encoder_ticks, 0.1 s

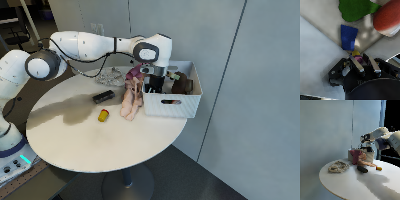R joints -19 48 -26 -52 12 88 151, 589 -409 59, -23 0 -97, -17 -98 4, 46. Camera 65 -838 612, 60 51 -62, 65 -76 0
1835,2599,1751,1455,2180,3047,3766,46

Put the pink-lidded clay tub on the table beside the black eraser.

1839,2594,1749,1444,2178,3057,3767,7
